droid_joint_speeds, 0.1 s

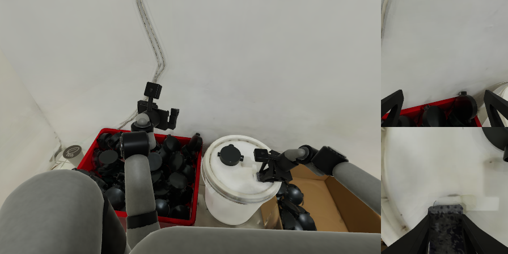R joints 2 54 -16 -112 -16 16 -68, 442 -204 333, 2 44 -90, 100 -7 -1, 34. L joints 21 -6 3 -137 -24 42 -42, 580 161 526, 89 -33 -32, -35 -94 1, 89. Torso joints 221. Base. Camera 66 62 951, 71 1 -70, 3 -100 1

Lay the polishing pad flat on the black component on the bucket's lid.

[0.01, 0.18, 0.13, -0.53, 0.22, 0.72, 0.03, 0.69, 0.00, 0.00, 0.00, 0.00, 0.00, 0.00, 0.00, 0.00, 0.000, 0.000, 0.000, 0.00]
